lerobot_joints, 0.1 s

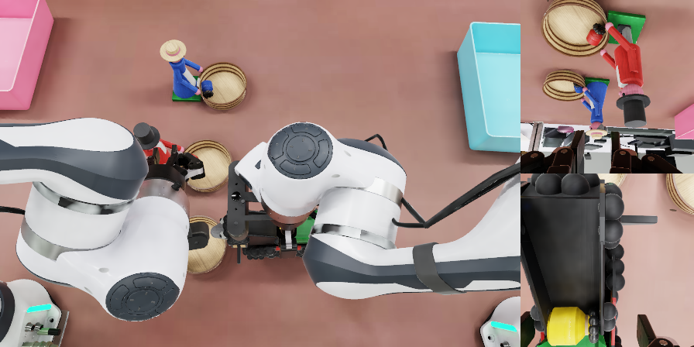R joints 43 9 27 -130 -7 139 -17, 184 -25 157, 3 2 -100, 100 6 3, 88. L joints -66 -16 -9 -151 58 120 58, 276 191 261, 74 18 -65, -20 98 5, 25. Camera -4 -1 896, 36 3 -93, 3 -100 -2
{"right_j1.pos": 42.9, "right_j2.pos": 8.8, "right_j3.pos": 27.0, "right_j4.pos": -129.9, "right_j5.pos": -6.9, "right_j6.pos": 139.3, "right_j7.pos": -17.5, "right_grip.pos": 100, "left_j1.pos": -65.9, "left_j2.pos": -16.1, "left_j3.pos": -9.1, "left_j4.pos": -150.8, "left_j5.pos": 58.0, "left_j6.pos": 120.4, "left_j7.pos": 58.0, "left_grip.pos": 28}

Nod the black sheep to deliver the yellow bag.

{"right_j1.pos": 42.1, "right_j2.pos": 3.2, "right_j3.pos": 27.9, "right_j4.pos": -129.5, "right_j5.pos": -1.0, "right_j6.pos": 133.1, "right_j7.pos": -21.9, "right_grip.pos": 100, "left_j1.pos": -68.9, "left_j2.pos": -13.9, "left_j3.pos": -12.8, "left_j4.pos": -147.7, "left_j5.pos": 53.2, "left_j6.pos": 116.0, "left_j7.pos": 55.7, "left_grip.pos": 27}
